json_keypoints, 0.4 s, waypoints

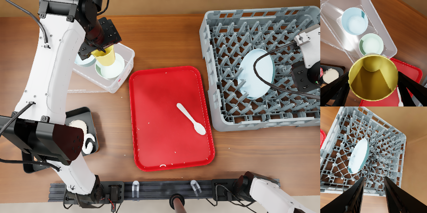R 318 -346 321, 61 -18 -77, 26 -87 42, 35. L 431 200 258, 31 8 -95, 46 -88 7, 76. Camera 65 29 789, 30 -1 -95, -2 -100 0
{"right": {"points": [244.4, -324.3, 412.9, 310.8, -322.4, 309.2, 325.0, -370.6, 332.1]}, "left": {"points": [393.8, 190.2, 371.3, 453.0, 157.9, 261.1, 408.8, 242.4, 254.1]}}

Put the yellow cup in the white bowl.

{"right": {"points": [244.2, -324.5, 413.0, 310.5, -322.4, 309.1, 324.9, -371.0, 332.3]}, "left": {"points": [435.2, 213.0, 350.9, 489.7, 180.7, 239.2, 449.8, 262.8, 233.4]}}
